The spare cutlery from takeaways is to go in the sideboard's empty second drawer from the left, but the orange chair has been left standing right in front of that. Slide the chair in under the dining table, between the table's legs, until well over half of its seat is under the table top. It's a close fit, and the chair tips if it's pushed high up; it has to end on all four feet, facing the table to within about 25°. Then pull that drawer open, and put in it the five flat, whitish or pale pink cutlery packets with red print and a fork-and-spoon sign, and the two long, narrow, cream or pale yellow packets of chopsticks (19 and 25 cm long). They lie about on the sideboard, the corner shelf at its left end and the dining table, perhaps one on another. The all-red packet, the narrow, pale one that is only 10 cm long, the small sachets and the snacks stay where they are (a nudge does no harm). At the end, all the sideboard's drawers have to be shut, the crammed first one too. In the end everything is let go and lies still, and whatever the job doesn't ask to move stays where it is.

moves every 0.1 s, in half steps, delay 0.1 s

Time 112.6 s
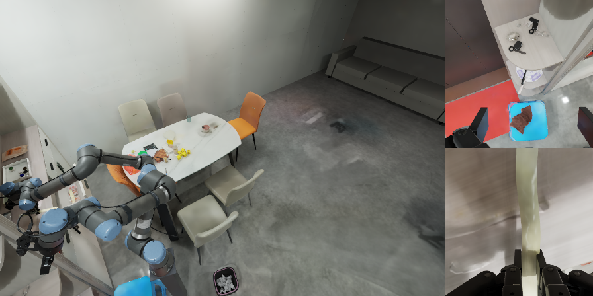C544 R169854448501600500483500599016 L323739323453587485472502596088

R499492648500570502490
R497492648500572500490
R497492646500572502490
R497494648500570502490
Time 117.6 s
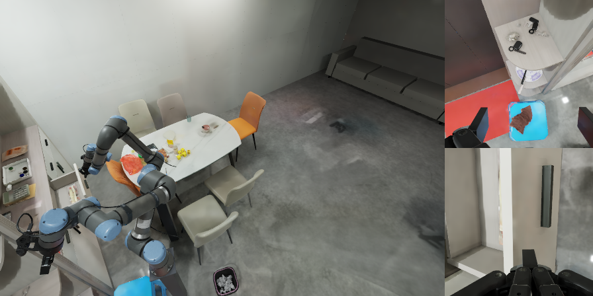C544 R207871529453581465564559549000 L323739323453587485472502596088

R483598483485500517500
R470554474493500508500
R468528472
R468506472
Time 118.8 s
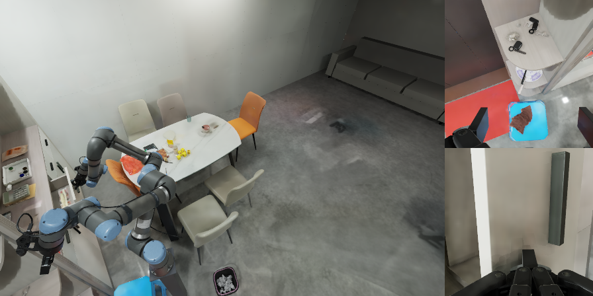C544 R184883511447574460559567545000 L323739323453587485472502596088

R434506445
R432506445
R434506445
R434506445
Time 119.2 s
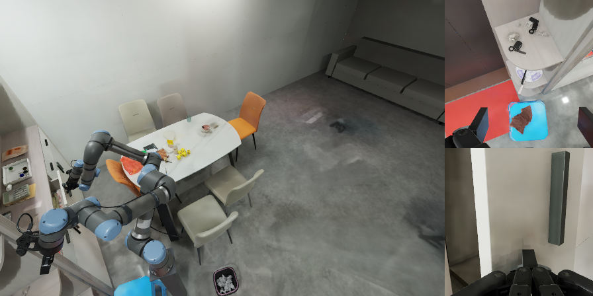C544 R169883500447574460559567545000 L323739323453587485472502596088

R434506445
R441506452
R451506458
R468508472
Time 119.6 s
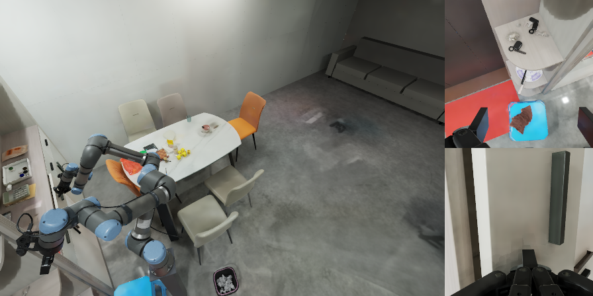C544 R159883492447574460559567545000 L323739323453587485472502596088

R478508478
R491508489
R496508494
R502508498
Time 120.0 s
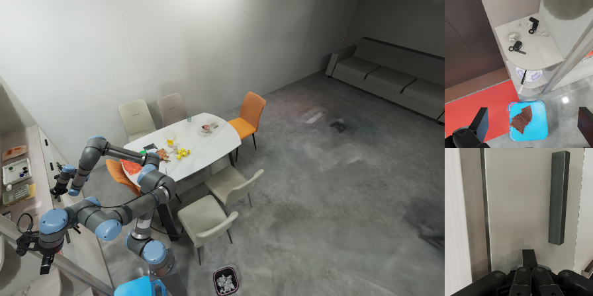C544 R155883489447574460559567545000 L323739323453587485472502596088

R502506498
R502506496
R502506496
R502506498
R500500500
R500500500
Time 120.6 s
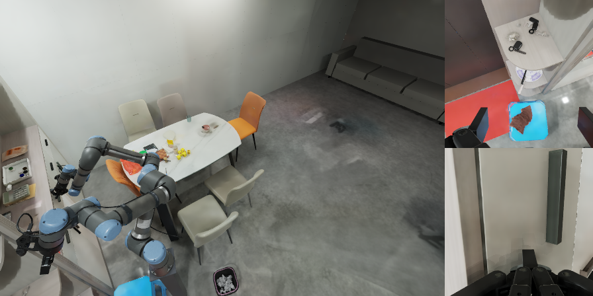C544 R155884489447575460560567545000 L323739323453587485472502596088

hold
hold
hold
hold
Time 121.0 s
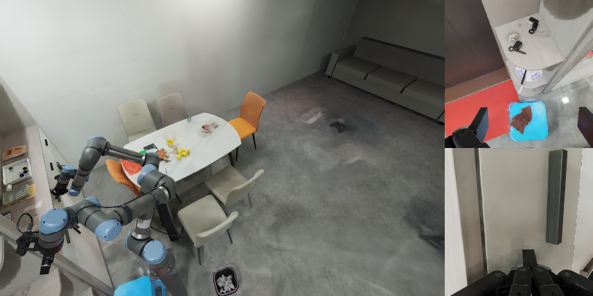C544 R156884489447575460560566545000 L323739323453587485472502596088

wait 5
R513488509500500500514
R525478520500500500510
R545458537500500500531
R557446546500500500520
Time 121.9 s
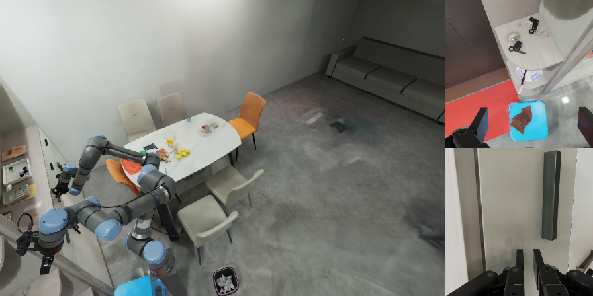C544 R159882491447575460560566545011 L323739323453587485472502596088

R576430558500500500540
R584424562500500500536
R578428560500500500540
R566438553500500500539
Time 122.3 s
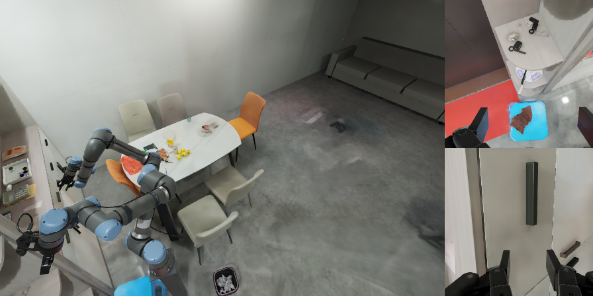C544 R174868503447575460560566545052 L323739323453587485472502596088

R547456538500500500535
R536468529500500500522
R517486513500500500509
R508494507
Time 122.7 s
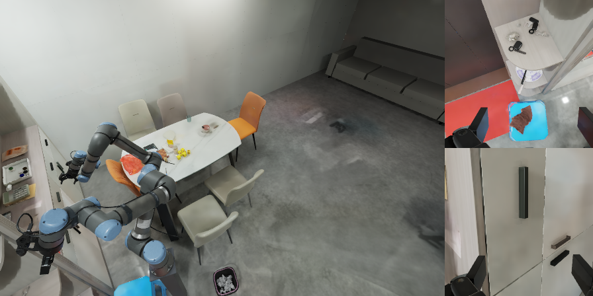C544 R181862508447575460560566545087 L323739323453587485472502596088

hold
hold
hold
hold
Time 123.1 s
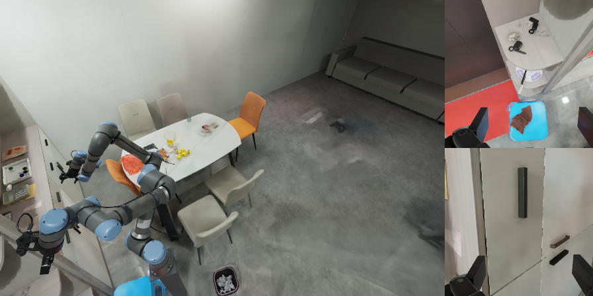C544 R181861509447575460560566545087 L323739323453587485472502596088

hold
hold
hold
hold
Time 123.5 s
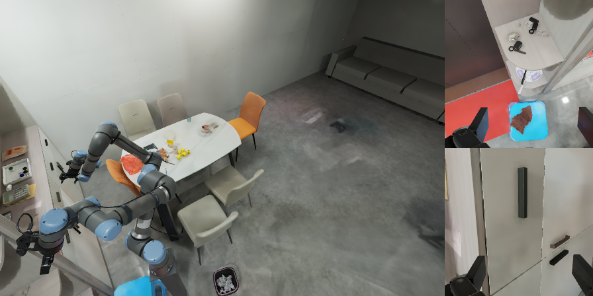C544 R181861509447575460560566545087 L323739323453587485472502596088

hold
hold
hold
hold
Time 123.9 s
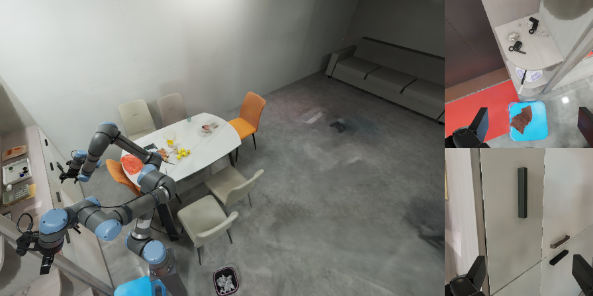C544 R181861509447575460560566545087 L323739323453587485472502596088

done
